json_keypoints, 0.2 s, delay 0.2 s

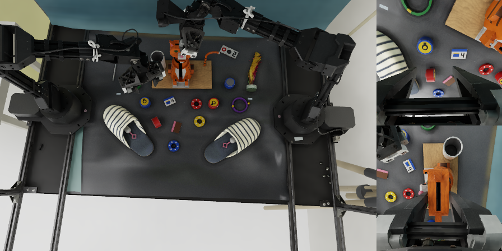R 178 7 230, -2 34 -94, 100 2 -1, 32. L 62 134 131, -6 -1 -100, 46 -89 -2, 58. Camera -269 -23 943, 23 0 -97, 4 -100 1
{"right": {"points": [180.0, -34.6, 342.5, 152.0, 6.2, 230.2, 203.6, 7.3, 229.6]}, "left": {"points": [69.2, 135.3, 250.7, 80.1, 99.1, 130.3, 44.4, 168.5, 131.5]}}

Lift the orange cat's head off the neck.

{"right": {"points": [141.3, -81.8, 348.8, 119.7, -39.3, 237.0, 158.6, -38.1, 236.7]}, "left": {"points": [67.9, 130.8, 254.4, 79.2, 92.9, 134.6, 43.8, 162.3, 134.6]}}
